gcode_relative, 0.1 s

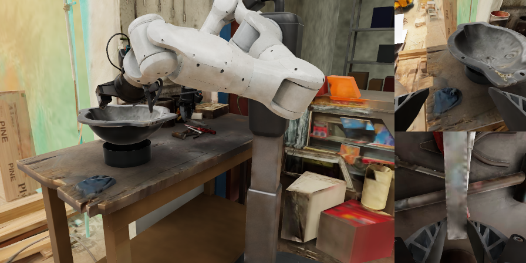R 422 -149 65, 9 -3 -100, 20 98 -1, 23. L 258 505 263, 71 -40 -57, -49 -87 0, 80. Camera -250 1081 416, 42 -86 -29, -90 -44 0

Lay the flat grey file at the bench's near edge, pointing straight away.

T1 G91 G1 X-1.8 Y0.4 Z1.0 A0.0 B0.0 C0.0 S0.0
